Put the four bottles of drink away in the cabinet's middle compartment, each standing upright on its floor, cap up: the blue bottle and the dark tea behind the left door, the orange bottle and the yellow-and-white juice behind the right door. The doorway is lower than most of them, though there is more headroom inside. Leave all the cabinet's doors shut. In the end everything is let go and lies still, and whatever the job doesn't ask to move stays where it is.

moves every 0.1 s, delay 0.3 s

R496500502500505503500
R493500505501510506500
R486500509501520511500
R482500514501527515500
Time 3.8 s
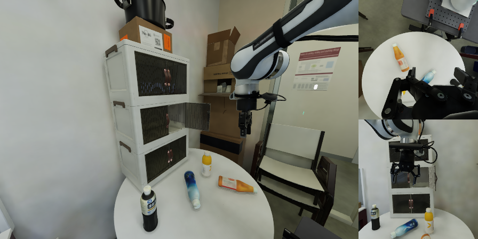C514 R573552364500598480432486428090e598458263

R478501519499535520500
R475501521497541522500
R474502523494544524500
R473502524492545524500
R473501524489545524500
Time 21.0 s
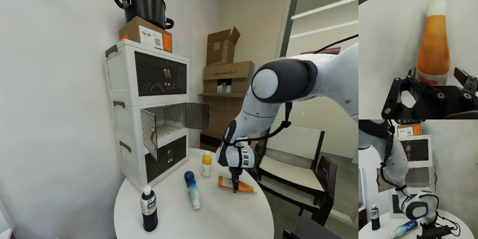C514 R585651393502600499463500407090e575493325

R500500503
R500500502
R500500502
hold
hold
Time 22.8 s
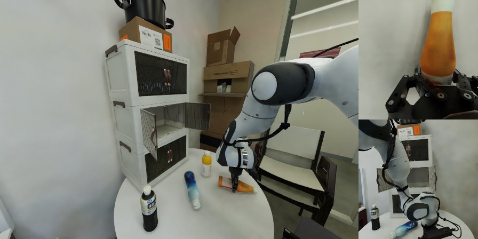C514 R585651394500600500463500407062e577495326

R500500499500500500460
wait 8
R500489499
R500478499
R496465499499499503490
R492451500499498505490
R478439504499496509490
R466432507499495512490
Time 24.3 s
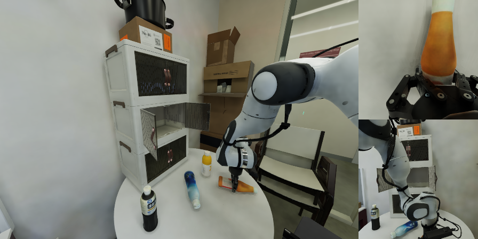C514 R585651394499600500463500407062e577493325

R449428509500498516490
R437428511500501519490
R432429513500507521490
R432432515500512522490
R437435518498520524490
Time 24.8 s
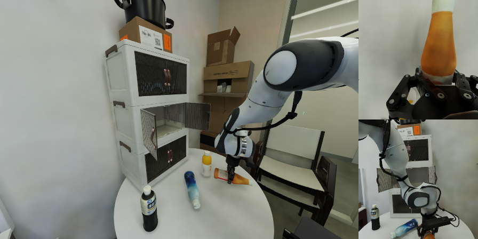C514 R572634397486599499466494406062e580485319

R441438520496525525490
R446440522493532527490
R449440525491536528490
R452440525488539529490
R454440525486539530490
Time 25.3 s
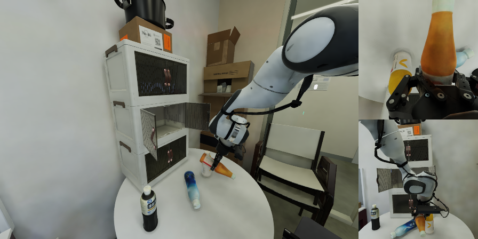C514 R548616403458591505448480417062e583478313

R456440525484538532490
R457439525484538533490
R458437526483536534490
R458436526482535535490
R458433526481533536490
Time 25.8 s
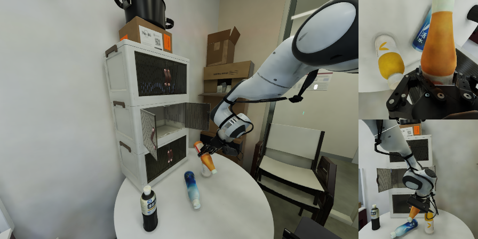C514 R532601411433572520429447454062e585477312

R459431526481532537490
R459428526481530539490
R460426526482528541490
R462426526483525541490
R465427526484523540490
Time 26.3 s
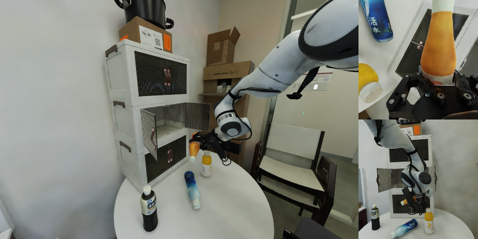C514 R517585419421547540449414499062e586476310

R470431524486519537490
R473434522488516535490
R477440519490513531490
R480444517492511528490
R483449515494508524490
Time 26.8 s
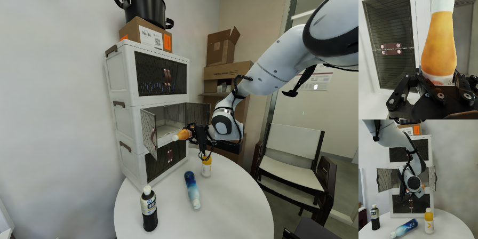C514 R505567427422521559494404527062e585475309

R485452514495507522490
R488458512496505519490
R489462511497503516490
R492468508499501512490
R494471507500500509490
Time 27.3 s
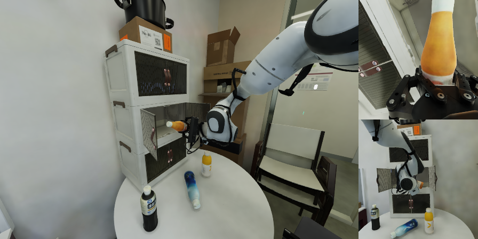C514 R499557431427508568522409535062e584475309

R495474506501500508490
R495475506502499507490
R495475506502499506490
R495476505502499506490
R496479504501499505490
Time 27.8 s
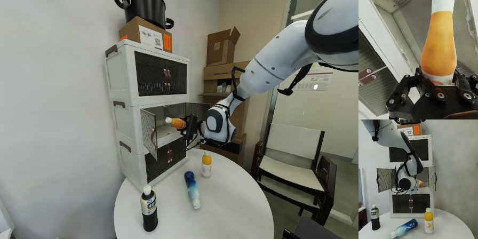C514 R498555432428505569528411536062e584475309

R497486502501499503490
R499492500
R500497498
R500499497
R500501497
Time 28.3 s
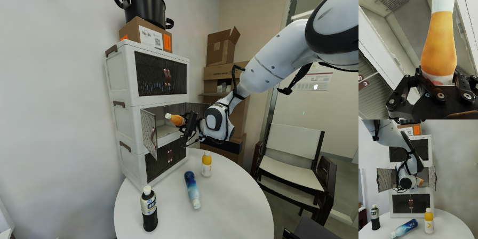C514 R497549434427500569533412535062e584475309

R500501497
R500502497
R500502497
R501502498
R501501498
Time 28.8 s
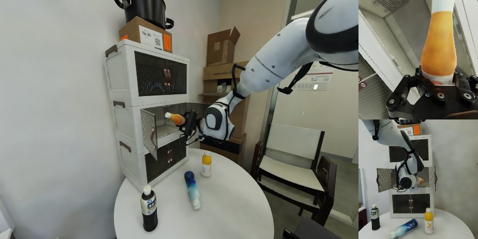C514 R497548434427500568533412535062e584474309

hold
hold
hold
hold
hold
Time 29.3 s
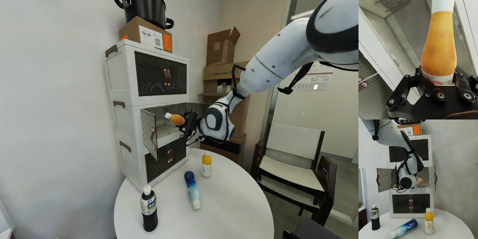C514 R497549433427500568532412535062e584474309

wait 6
R491500507
R484500514
R474500522
R468502531
R464506537
R463509541
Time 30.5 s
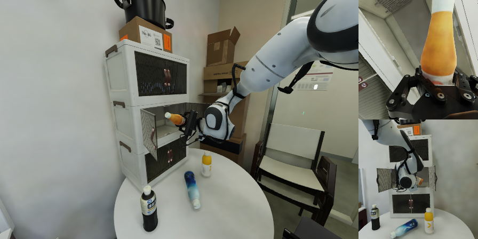C514 R495547434426500568532412534062e583475309

R463511543
R464512544
R465513543
R465514542
R472520536496502502490
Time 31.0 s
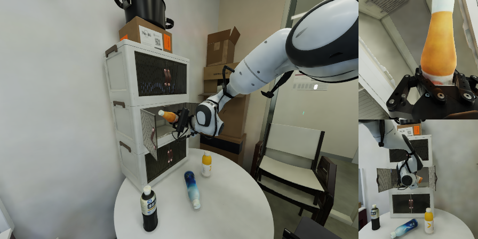C514 R484546442426499567532412534062e578482316

R478525531494502504490
R484525526488502509490
R489523522483502513490
R492519520479502517490
R494515517476502520490
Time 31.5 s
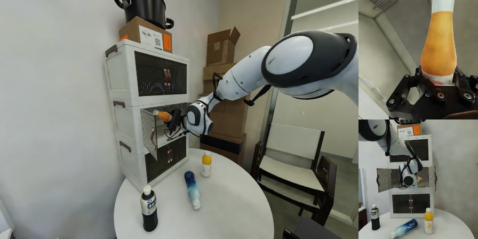C514 R475549451426499567536415538062e573491322

R497513518475503522490
R502512521474504522490
R505512525475505523490
R507512528475506523490
R507512531476507523490
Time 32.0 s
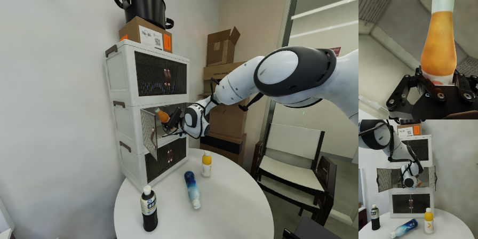C514 R473552453427500568554439558062e572496326

R508513533476508523490
R508512534479509521490
R508512534481509519490
R509513534483509517490
R509513533485509515490
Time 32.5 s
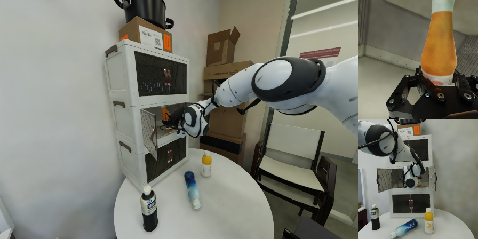C514 R475553460430500571569473567062e573502330

R511515535488510512490
R511517537491510510490e492546515
R510519535494510507490e490547514
R508521533495509505490
R508522526497508503490
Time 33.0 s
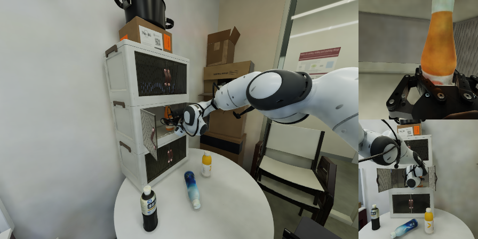C514 R478554468436500577577495564062e572509333

R506522519498506501490
R503522513498505500490
R502521510498504500490
R502520508498503499490
R503520508498503499490
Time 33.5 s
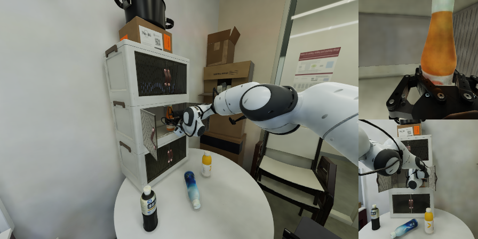C514 R479557475440499580580500560062e570517335

R504518507498503499490e500521505
R504516507499503499490e501519505
R504514507499503499490
R506513508499503499490
R507513508499503499490
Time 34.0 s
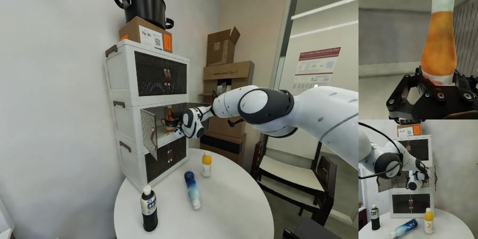C514 R478559475440500580580500560062e570519336

R507512508499503499490
R507511507
R505508505
R503506503
R501506500
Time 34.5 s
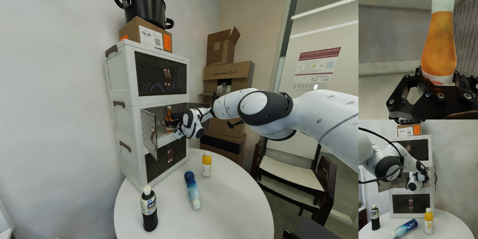C514 R479561476441500581581500559062e570522336

R500506499
R500506498
R499506498
R499506498
R499506498
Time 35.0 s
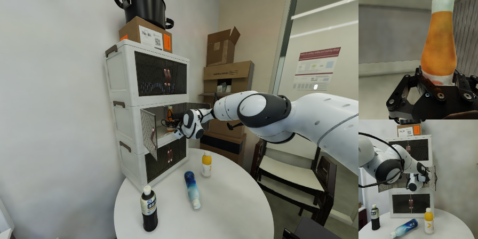C514 R480561477442499582582500558062e570523337

R500503499499499499515
R500500500499499499515
R500500500499499499515
R499498500499499500508
R505494492
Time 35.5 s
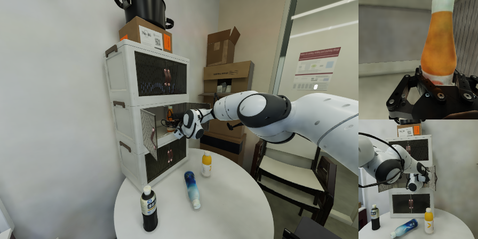C514 R480562477443500582582500557068e570523337

R511491483
R518487473
R523482463
R527480447
R529481432e555420475
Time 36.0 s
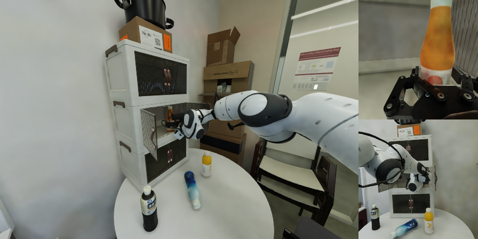C514 R482563476443502582582501557077e573520336

R534485422e555418467
R540490417502498498500
R541494423502498498500
R540495430502499498500
R531495444504495493500
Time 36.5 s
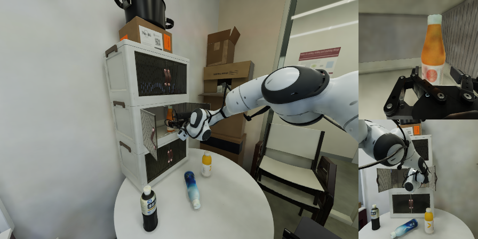C514 R490559461443501582582502557077e587503332

R523493456506491487500
R517496463509485479500
R515500465511480472500
R515511464511477465500
R517519462510475460500
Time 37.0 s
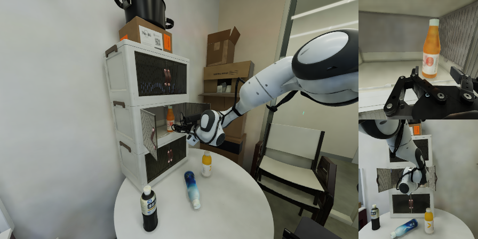C514 R499560446439505579578491562077e596489324

R517527460510473458513
R517532458510472457513
R516537457509471458510
R514541456509470458500
R513545455508469459500
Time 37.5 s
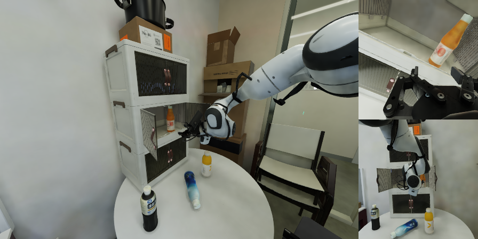C514 R504569436425530559541450576089e596484320

R513547454508468459500
R514548453507467460500
R516548452507466460500
R518548451506464461500
R518548450504463462500
